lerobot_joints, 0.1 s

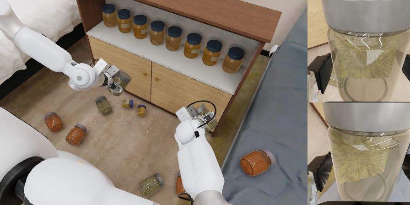R joints -7 19 -50 101 30 -36 4, 601 -376 353, 76 -6 -65, 55 -48 69, 80. L joints -38 -58 97 -110 -126 2 -54, 552 89 362, 63 -5 -77, -25 -96 -14, 79. Camera 6 -415 1171, 53 29 -80, 51 -86 3
{"right_j1.pos": -6.9, "right_j2.pos": 19.0, "right_j3.pos": -50.3, "right_j4.pos": 101.0, "right_j5.pos": 29.8, "right_j6.pos": -35.7, "right_j7.pos": 4.1, "right_grip.pos": 79, "left_j1.pos": -38.4, "left_j2.pos": -58.0, "left_j3.pos": 97.5, "left_j4.pos": -110.0, "left_j5.pos": -125.7, "left_j6.pos": 2.0, "left_j7.pos": -54.3, "left_grip.pos": 79}

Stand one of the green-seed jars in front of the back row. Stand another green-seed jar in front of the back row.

{"right_j1.pos": -9.2, "right_j2.pos": 19.6, "right_j3.pos": -46.1, "right_j4.pos": 102.9, "right_j5.pos": 39.0, "right_j6.pos": -36.6, "right_j7.pos": 13.6, "right_grip.pos": 65, "left_j1.pos": -38.3, "left_j2.pos": -56.2, "left_j3.pos": 95.5, "left_j4.pos": -110.6, "left_j5.pos": -120.5, "left_j6.pos": -2.4, "left_j7.pos": -55.7, "left_grip.pos": 66}
